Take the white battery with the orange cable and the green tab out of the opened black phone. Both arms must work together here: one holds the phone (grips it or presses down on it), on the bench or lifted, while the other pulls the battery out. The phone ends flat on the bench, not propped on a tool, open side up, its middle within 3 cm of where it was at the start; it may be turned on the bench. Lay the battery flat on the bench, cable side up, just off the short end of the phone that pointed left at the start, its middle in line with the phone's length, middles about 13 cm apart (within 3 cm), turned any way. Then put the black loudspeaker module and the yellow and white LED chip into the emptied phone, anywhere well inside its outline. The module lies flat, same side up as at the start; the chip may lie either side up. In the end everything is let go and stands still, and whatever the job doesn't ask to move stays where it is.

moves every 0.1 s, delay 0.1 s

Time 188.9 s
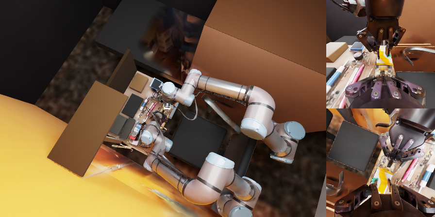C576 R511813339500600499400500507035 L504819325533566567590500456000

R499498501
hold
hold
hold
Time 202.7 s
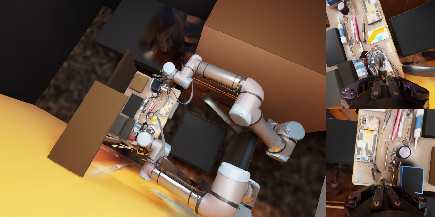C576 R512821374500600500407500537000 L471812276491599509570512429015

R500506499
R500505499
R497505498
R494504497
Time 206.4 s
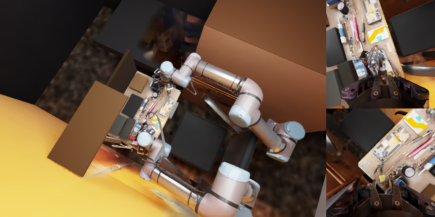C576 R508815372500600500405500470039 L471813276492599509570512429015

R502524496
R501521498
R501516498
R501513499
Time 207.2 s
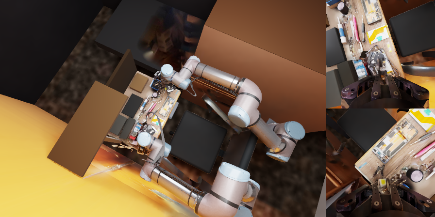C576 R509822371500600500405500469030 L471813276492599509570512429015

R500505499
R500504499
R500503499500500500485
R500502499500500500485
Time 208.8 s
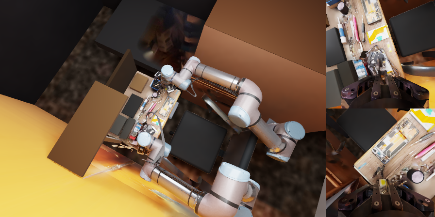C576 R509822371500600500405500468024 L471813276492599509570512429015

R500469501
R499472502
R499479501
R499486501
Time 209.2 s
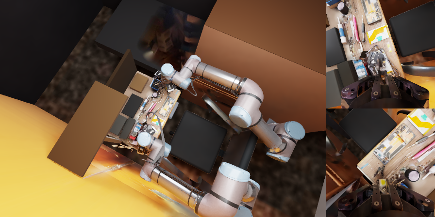C576 R510818370500600500405500468024 L471813276492599509570512429015

R499490501
R499493501
R499494501
R499496501
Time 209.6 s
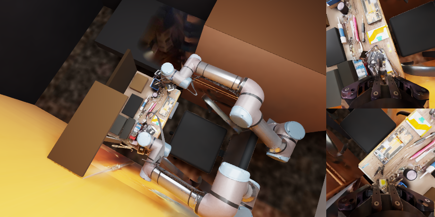C576 R509815370500600500405500468024 L471813276492599509570512429015

R499498501
hold
hold
R500502500
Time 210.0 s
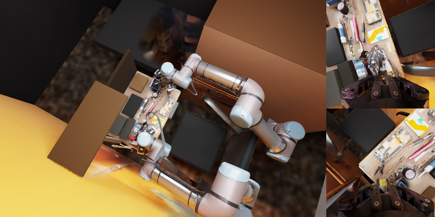C576 R509814371500600500405500468024 L471813276492599509570512429015

R501502500
R501503500
R501503500
R501503500
R501502500
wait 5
R502500481
R504500462
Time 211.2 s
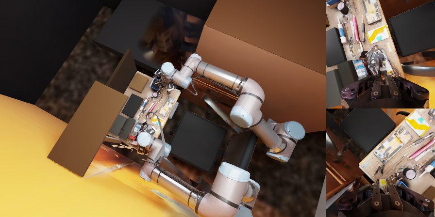C576 R509815371500600500405500468024 L471813276492599509570512429015

R506499442
R507495427
R508497429
R507499435
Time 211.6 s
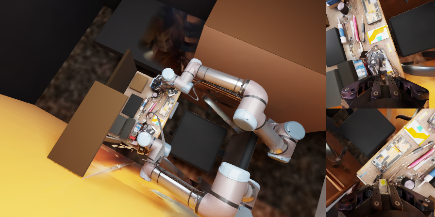C576 R511815359500600500405500468024 L471813276492599509570512429015

R506504450
R504508463
R502509476
R501510485
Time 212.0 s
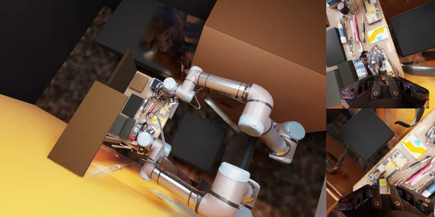C576 R512817346500600500405500468024 L471813276492599509570512429015

R500508491
R500506495
R499504497
R499503498
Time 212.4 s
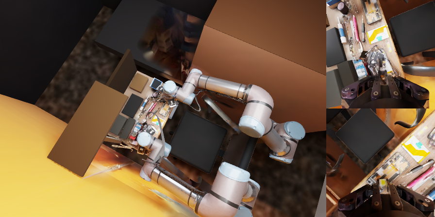C576 R513819344500600500405500468024 L471813276492599509570512429015

R499502499500500500514
R500502499500500500507
R500501499500500500507
R500500499500500500507
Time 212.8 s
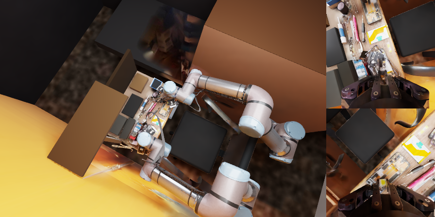C576 R513820343500600500405500468028 L471813276492599509570512429015

hold
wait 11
R502482501 L511500515499498499490
R505464501 L522500530499495498490
R524450503 L538500551498492497490
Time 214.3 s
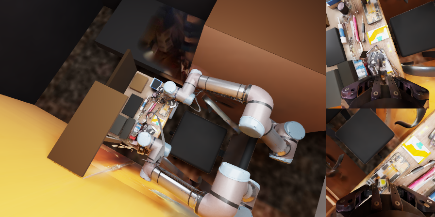C576 R513819343500600500405500468030 L472812276492599509570512430015

R543441506 L550502567497489496490
R565443508 L558504578497487496490
R580447509 L563504585496486495490
R589451509 L565504588496485495490
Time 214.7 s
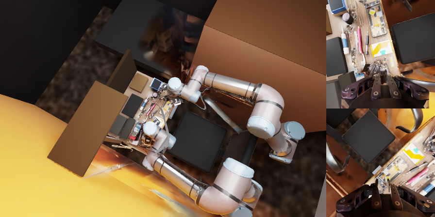C576 R521806344500600500405500468030 L482812291493600507576509435015

R594454510 L567504589496485495490
R586460509 L565504585496486495490
R577465508 L562504581496487495490
R555476505 L552508568497489496490
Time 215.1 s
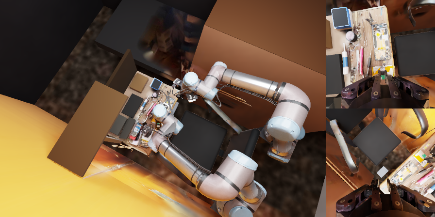C576 R543795347500600500405500468030 L497812312497600503583504445015

R535485503 L543512556497491497490
R519492502 L531516540498493498490
R509496501 L522520527498495498490
R504498501 L513520516499497499490
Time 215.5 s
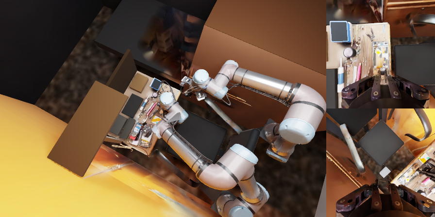C576 R553790347500600500405500468030 L508814326499600501587501452015

R502499501 L508519509
L504516505
L502513502
L502510501
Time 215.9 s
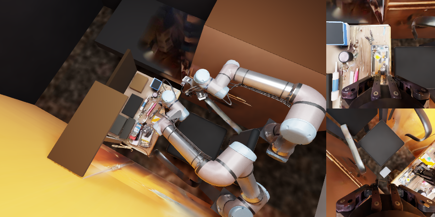C576 R554790348500600500405500468030 L510818329500600500588500453015

L501508500
L502507500499500499514
L502506499499500499510
L501505500499500499510
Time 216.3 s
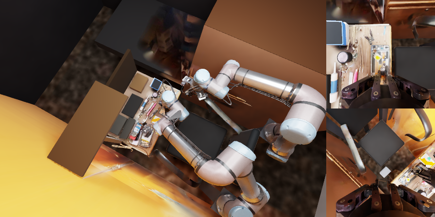C576 R554790348500600500405500468030 L510819329500600500588500453015

L501502500500500500510
L500501500500500500508
hold
hold
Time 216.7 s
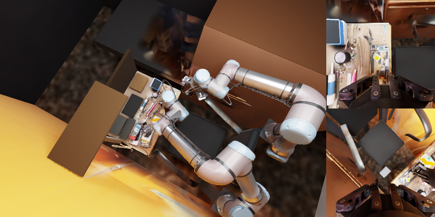C576 R554790348500600500405500468030 L511820329500600500588500453025

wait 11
L500483500
L499467499
L496451490
L492439481
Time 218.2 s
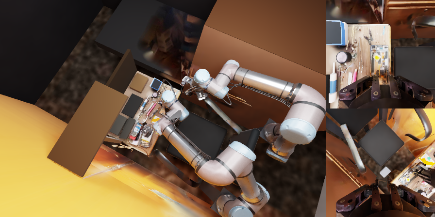C576 R554790348500600500405500468030 L511819329500600500588500453025

L488437468
L484438457
L484446454
L484453455
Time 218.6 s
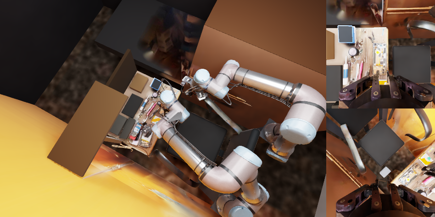C576 R554790348500600500405500468030 L508803323500600500588500453025

L488467466
L493480477
L496489487
L498496493
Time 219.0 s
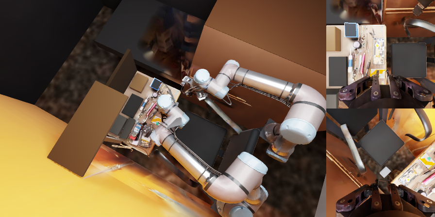C576 R554790348500600500405500468030 L505793314500600500588500453025

L499499497
hold
hold
hold
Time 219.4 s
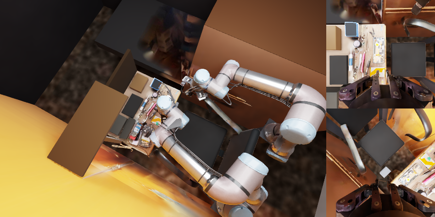C576 R554790348500600500405500468030 L504793313500600500588500453025

hold
hold
hold
hold
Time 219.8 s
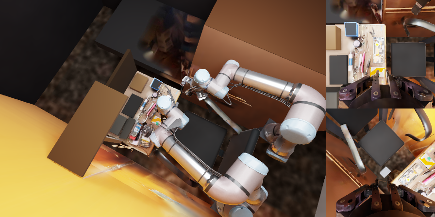C576 R554790348500600500405500468030 L504793313500600500588500453025

hold
hold
hold
hold
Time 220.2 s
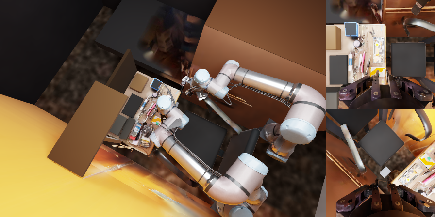C576 R554790348500600500405500468030 L504793313500600500588500453025

hold
hold
hold
hold
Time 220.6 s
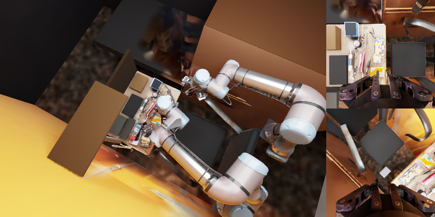C576 R554790348500600500405500468030 L504793313500600500588500453025

done
